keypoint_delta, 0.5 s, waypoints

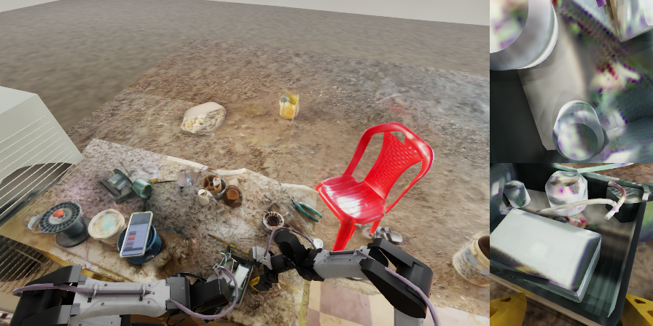R 34 817 271, -86 51 -9, -3 12 99, 64. L -94 825 194, 22 94 28, 76 1 -65, 49. Camera 851, 1 71 70, 100 -2 0

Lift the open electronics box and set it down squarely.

R494480489500493495492491485 L510474504513490516519494508
